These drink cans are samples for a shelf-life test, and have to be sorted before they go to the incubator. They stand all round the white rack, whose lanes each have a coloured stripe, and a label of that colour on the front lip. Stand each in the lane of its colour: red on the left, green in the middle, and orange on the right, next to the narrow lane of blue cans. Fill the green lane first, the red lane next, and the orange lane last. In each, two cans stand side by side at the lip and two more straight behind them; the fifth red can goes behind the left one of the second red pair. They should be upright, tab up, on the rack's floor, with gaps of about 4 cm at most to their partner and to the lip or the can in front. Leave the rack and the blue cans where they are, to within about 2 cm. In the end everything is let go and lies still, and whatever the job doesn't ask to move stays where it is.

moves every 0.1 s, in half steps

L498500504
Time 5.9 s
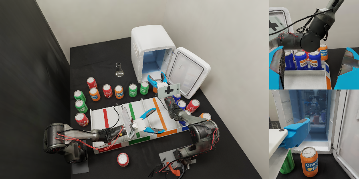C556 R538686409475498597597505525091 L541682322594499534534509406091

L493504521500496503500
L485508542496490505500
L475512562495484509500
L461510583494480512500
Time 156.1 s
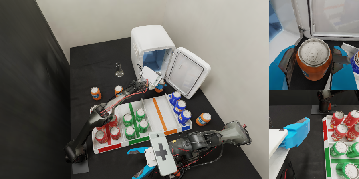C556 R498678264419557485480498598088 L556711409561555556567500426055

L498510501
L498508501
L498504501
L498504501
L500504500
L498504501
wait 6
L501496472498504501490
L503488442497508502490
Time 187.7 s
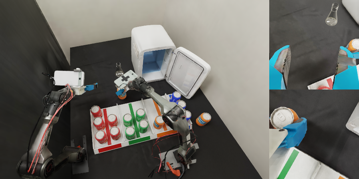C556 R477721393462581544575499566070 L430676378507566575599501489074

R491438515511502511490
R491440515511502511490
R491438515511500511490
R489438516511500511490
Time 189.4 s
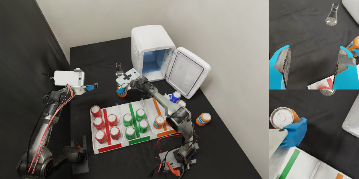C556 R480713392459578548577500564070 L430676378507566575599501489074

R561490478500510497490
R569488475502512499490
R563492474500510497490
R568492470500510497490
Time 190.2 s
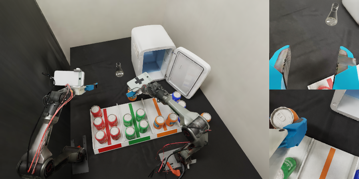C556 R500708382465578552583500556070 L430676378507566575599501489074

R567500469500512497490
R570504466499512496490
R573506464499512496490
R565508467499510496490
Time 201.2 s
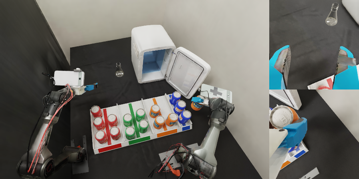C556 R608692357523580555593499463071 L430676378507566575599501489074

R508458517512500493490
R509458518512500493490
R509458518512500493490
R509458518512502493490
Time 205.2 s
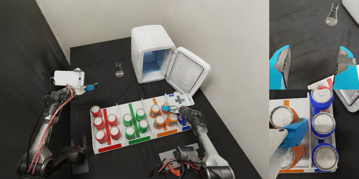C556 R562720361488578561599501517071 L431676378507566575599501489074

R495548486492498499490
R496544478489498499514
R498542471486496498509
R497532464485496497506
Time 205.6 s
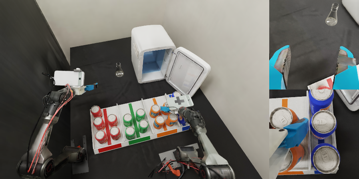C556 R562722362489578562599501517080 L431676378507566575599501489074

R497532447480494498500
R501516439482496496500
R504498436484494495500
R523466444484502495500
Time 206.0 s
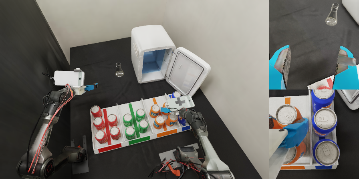C556 R562718358488578562598501518080 L431676378507566575599501489074

R538446451484508495500
R554448481482516496509
R563462507479520496509
R561478523480520498505
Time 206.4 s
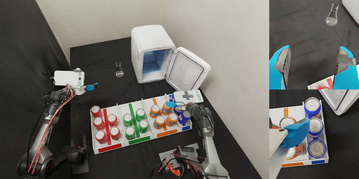C556 R570701361494576564600500509088 L431676378507566575599501489074

R555492528482520499500
R548498529484516499500
R543500530487516500500
R542496531487514500500
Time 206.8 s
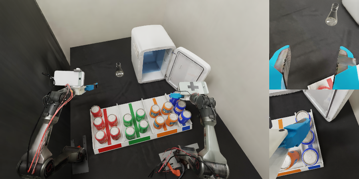C556 R577693371500575566600500499088 L431676378507566575599501489074

R542498531488514501500
R530516512486510501500
R517534492483506501500
R507548479480502500500
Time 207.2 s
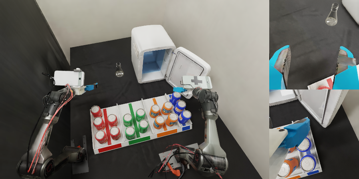C556 R581688377503573568600501494088 L431676378507566575599501489074

R506550475479500499500
R505550474480500500500
R506548475482500499500
R504540479484500499500
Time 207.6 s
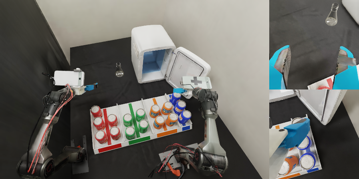C556 R581691376503576564600501494088 L431676378507566575599501489074

R502530486489500499500
R500520490493500501500
R498510494
R496504498
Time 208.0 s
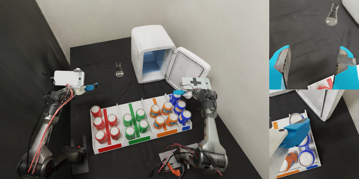C556 R582694374504579561600500494088 L431676378507566575599501489074

hold
hold
hold
hold
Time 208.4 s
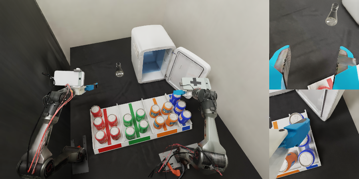C556 R582694374504579561600500494088 L431676378507566575599501489074

hold
hold
hold
hold
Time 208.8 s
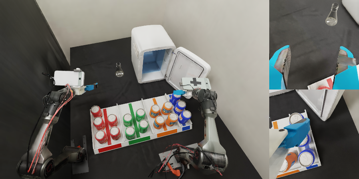C556 R582694374504579561600500494088 L431676378507566575599501489074

hold
hold
hold
hold
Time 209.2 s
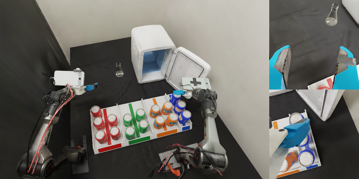C556 R582694374504579561600500494088 L431676378507566575599501489074

done
